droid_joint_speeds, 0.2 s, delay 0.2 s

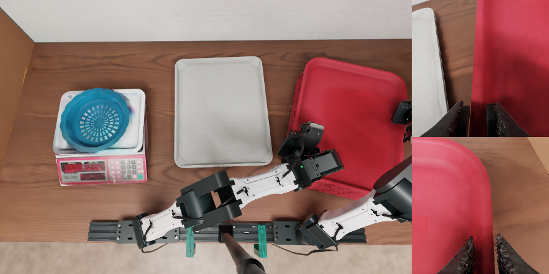R joints -45 113 75 -4 -17 -26, 402 -591 125, 70 -30 -65, -26 -95 15, 14. L joints -72 131 101 -24 -48 -33, 302 -221 126, 84 -12 -53, -26 -95 -18, 13. Camera 32 45 916, 31 2 -95, 1 -100 -2

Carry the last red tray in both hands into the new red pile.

[-0.01, 0.02, 0.04, 0.08, -0.02, 0.06, 0.64, 0.00, -0.01, 0.01, -0.03, 0.00, -0.02, 0.64]
